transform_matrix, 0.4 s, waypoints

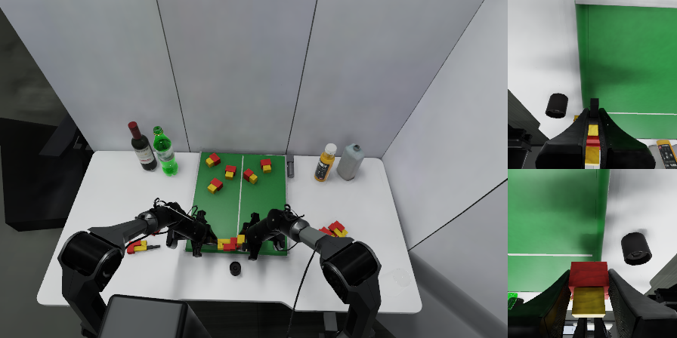R 278 -16 83, 4 48 -88, -100 2 -3, 37. L 279 82 80, 2 -50 -87, 100 3 1, 11. Camera -88 -39 1027, 57 0 -82, 4 -100 3
right matrix: 0.001 -0.999 0.038 0.278 -0.876 0.017 0.482 -0.016 -0.482 -0.034 -0.875 0.083; gripper: 0.037
left matrix: -0.017 1.000 0.024 0.279 0.868 0.027 -0.496 0.082 -0.497 0.013 -0.868 0.080; gripper: 0.011

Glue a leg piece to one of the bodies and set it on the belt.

right matrix: 0.000 -1.000 0.019 0.308 -0.873 0.009 0.488 0.034 -0.488 -0.017 -0.873 0.080; gripper: 0.000
left matrix: 0.002 1.000 0.003 0.311 0.868 0.000 -0.496 0.125 -0.496 0.003 -0.868 0.074; gripper: 0.000
